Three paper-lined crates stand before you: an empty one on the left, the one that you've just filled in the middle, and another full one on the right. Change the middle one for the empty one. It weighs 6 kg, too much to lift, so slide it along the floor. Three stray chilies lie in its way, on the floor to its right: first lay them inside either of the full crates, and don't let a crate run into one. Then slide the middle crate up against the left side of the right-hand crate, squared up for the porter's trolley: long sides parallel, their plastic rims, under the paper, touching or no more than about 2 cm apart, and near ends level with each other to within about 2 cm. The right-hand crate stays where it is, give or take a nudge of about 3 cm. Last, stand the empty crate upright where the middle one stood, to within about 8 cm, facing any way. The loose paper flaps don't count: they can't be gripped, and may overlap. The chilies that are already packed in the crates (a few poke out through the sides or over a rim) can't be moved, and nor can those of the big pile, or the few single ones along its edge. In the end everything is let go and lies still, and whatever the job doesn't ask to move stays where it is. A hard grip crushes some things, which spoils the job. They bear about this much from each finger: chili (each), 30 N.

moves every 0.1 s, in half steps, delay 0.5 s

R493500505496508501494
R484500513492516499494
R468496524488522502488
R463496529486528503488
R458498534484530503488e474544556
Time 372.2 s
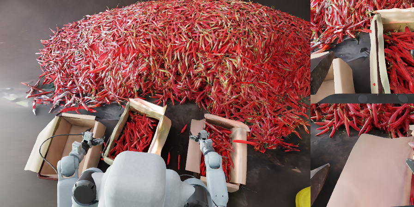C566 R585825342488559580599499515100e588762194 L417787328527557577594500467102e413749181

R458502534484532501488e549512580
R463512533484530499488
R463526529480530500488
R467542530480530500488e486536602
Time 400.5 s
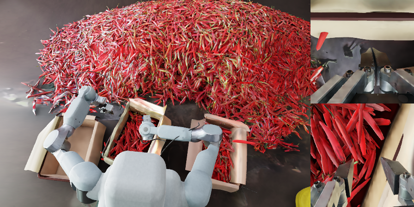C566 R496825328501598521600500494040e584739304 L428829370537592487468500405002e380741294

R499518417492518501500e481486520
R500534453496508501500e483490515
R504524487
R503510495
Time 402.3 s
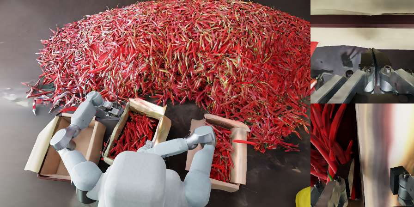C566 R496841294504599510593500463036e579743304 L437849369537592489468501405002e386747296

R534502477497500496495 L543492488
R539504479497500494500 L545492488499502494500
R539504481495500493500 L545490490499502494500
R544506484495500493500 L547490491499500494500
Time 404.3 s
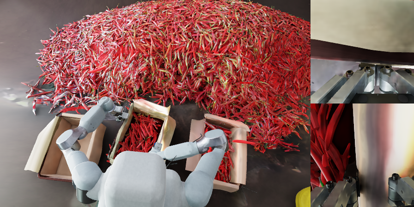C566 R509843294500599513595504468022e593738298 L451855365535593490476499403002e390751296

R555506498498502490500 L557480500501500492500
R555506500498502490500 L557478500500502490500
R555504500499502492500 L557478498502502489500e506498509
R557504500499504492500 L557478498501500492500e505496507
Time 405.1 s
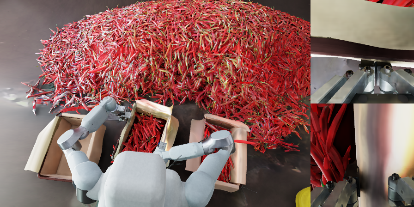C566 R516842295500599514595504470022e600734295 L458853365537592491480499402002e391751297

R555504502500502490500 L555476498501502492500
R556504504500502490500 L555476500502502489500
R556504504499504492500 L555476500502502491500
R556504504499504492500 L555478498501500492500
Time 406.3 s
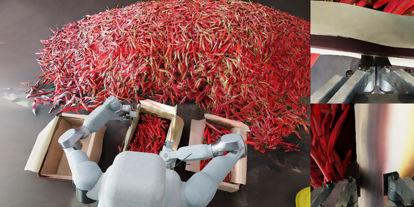C566 R528841297500599516596504474021e609726289 L467849365538592493485499401002e392752298

R556504506500504490500 L552476496501502492500
R554504506500504490500 L550476497501502492500
R556502506500504490500 L552476496501502492500
R556502508499502492500e523488471 L553476498501500492500
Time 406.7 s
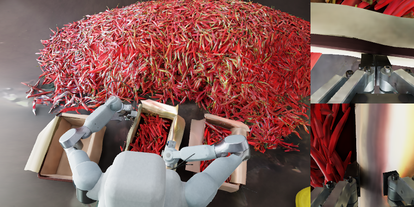C566 R531840298500599517597504475022e612724287 L470847365539592494487499401002e393752298

R556502508499504492500e523488471 L553476498501500492500
R554504508501504492500 L551476499501502492500
R552504509502504491500 L548478497501502492500
R555502510502504489500 L550476497501502492500
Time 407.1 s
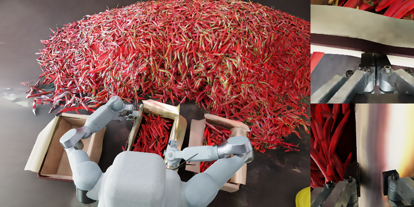C566 R535840299501599517597504475021e615722284 L473846365540592495488499401002e393752298

R557502512500504490500 L551476499501502492500
R557504512500504490500 L551474499501502492500
R557504512500504490500 L551474499501500492500
R557504512500504490500 L548476497501502492500
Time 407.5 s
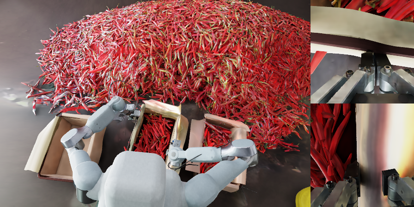C566 R539839299500598517597505477022e618719280 L476845366540591495490499401002e394753299

R555504512502504489500 L548476497501502492500
R535504512502504491500 L525478502501502494500
R517502515501506492500 L505478507501504494500
R509502517501506492514 L492478510501504494500
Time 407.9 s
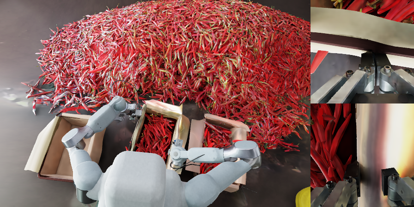C566 R542838300500598517597504478022e620717278 L479844366541591496492499400002e395753299

R503500518501504494500 L480484512
R499500508502502498496e496512501 L481494508
R496500503502500500490e501510494 L492500503
R502500498500500500491
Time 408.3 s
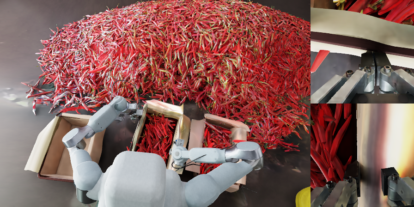C566 R544838301501598517597503477021e620717278 L480842366542590496491499400002e395753299

hold
hold
hold
hold
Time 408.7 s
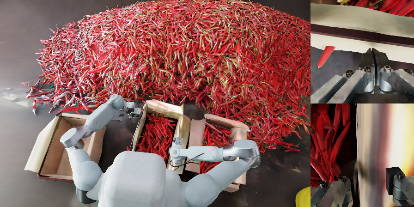C566 R544838303505598518597500475024e619718279 L478840368544590496490500400002e394752299

R492512481498502500500 L504536497500502498500
R483526462498504500500 L507574493500504498500
R480534447498504498500 L501600486498504500500
R484536444498504498500 L497604484
R503524461 L516558485
R524510477e519500468 L533514480
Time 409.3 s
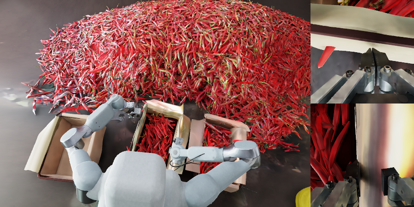C566 R543840301505598518597500474022e618721279 L479844368545589496489501401002e397754299

R530502488e522492465 L543488488
R538504485 L546484485
R540504486497502494495 L548484487501506496500
R541506488497504492495 L550484487501506494500
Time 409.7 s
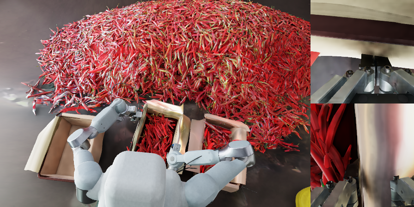C566 R541845293505598517596500473022e617725279 L481858366545589494488500401002e401757299

R543506490497504492495 L553482488499504492500e518512499
R547506491497502492506 L555480488499504492505
R552506493499502492500 L557478488501502492505
R553506492499504492500 L557478488501502492500
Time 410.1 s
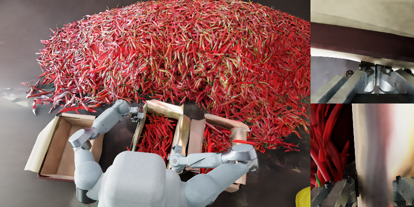C566 R542844293501598519597504474024e619724275 L482858365542591495490500401002e403759299

R554506494498504490500 L557476489500504490500
R554506494498504490500 L557476489500504490500
R552506496499504492500 L555476490501502492500
R554506496499504492500 L557476489501502492500
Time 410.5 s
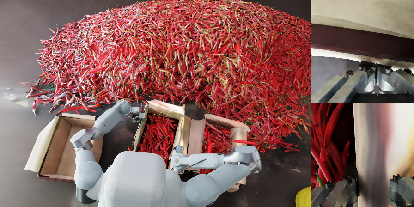C566 R544843292501598519597504475023e621722273 L484857365542591496491499400002e404759299

R555506498498504490500 L557474491501504492500
R557506498498504490500 L555474492501504492500
R555506500498504490500e513488471 L555474492501502492500
R557506500500504490500 L555474492501502492500
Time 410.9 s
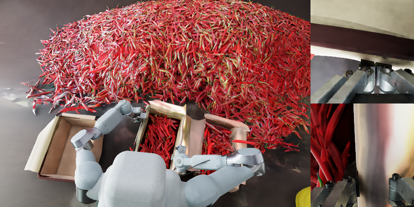C566 R548843292500598520597504476022e624719269 L488856365542590496492499400002e405760299

R557506502501504492500 L555474492501504492500
R557504502499504492500 L555474492501504492500
R557504502498506490500 L555474492501502492500
R555506502500506490500 L554474494502502491500
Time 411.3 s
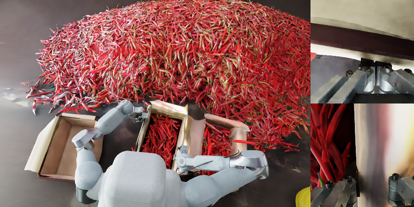C566 R552842292501598520597504477022e626717265 L491855365543590496493499400002e406760299

R555506502501504492500 L554474494502504491500
R558504504500504490500 L555474492501504492500
R560504503500504490500 L555472492501502492500
R558506504500504490500 L553472492501502492500
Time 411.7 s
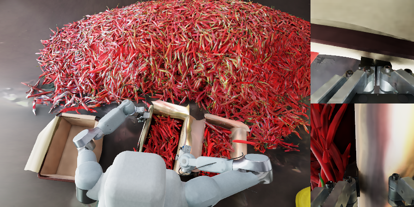C566 R555842293501598520597504477022e627715261 L494854364543590496494499400002e407761300

R560506503500504490500 L553472492500502490500
R560504505501504492500 L554472494501502492500
R562504505500506490500 L555472492502502491500
R560506505500506490500 L553472492502504491500
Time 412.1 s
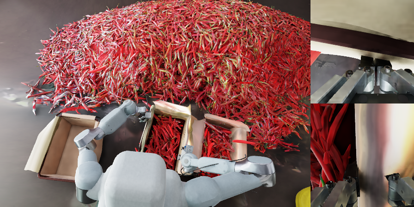C566 R558841293501598521597504478022e629713258 L497853365543590497495499400002e409761300

R560506505500504490500 L553474492501504492500
R562506507502504489500 L553474492501504492500
R562504507502504489500 L553472492501502492500e520512496
R562504507500504490500 L551474491501502492500e520512496
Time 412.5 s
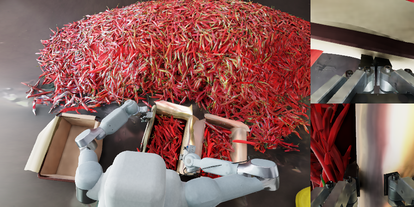C566 R562841293501598521597504478022e630710255 L500851365544590498497499400002e410762300

R562504507500506490500 L551474491501502492500
R562504507501506492500 L551474491501502492500
R562504507502504491500 L552474493501504492500
R565504508502504489500 L552472493501504492500
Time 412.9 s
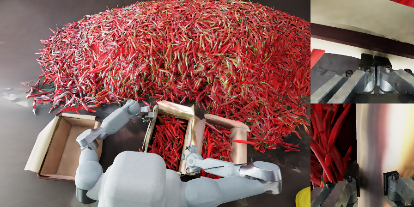C566 R565840294501598522598504479022e631708251 L504850365545590499498499400002e411762300

R562504507500504490500 L552472493501502492500
R563504509500504490500 L550474493501502492500
R565504508502506489500 L550474493502502491500
R565504508502506489500 L550474493502502491500
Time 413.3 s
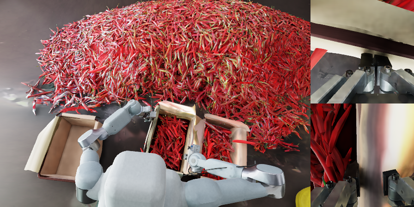C566 R569839294500597522598505479022e631706248 L507849365545589499499499400002e413763300

R565504508502504489505 L551472491501502492500
R565504508502504489500 L551472491501502494500
R567504508500506490500 L551472491501504494500
R567504510500506490500 L551472491501504492500
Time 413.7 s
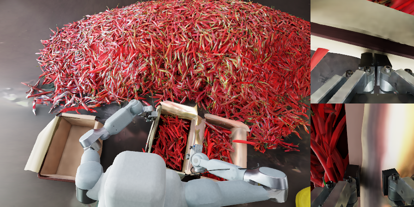C566 R572839295500597522598505480022e632705244 L510848365546589500500499400002e415764300

R565504510502506489500 L551472491501504492500
R565502510502504489500 L549474491501502492500
R567502510502504487500 L551472491501502492500
R569502512502506487500 L549472491501504492500
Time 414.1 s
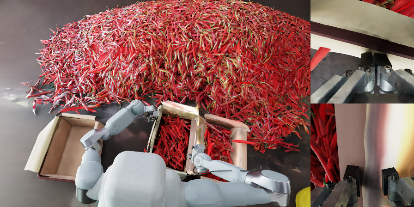C566 R576838295500597523598505481021e632703241 L513846365546589501502500400002e417764301

R569502512502506489500 L549472491501504492500
R571502511502504489500 L551472491501502492500
R500500500500500500505 L500500500500500500500
R500500500500500500500 L500500500
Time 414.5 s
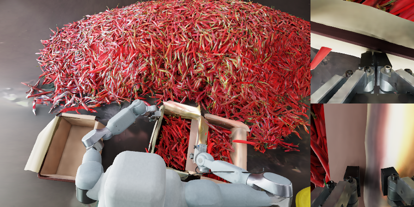C566 R578838296500597523598505481021e632702239 L516845365547588501503499400002e418765301

hold
R506502501500500500506
R506502501
R506502501
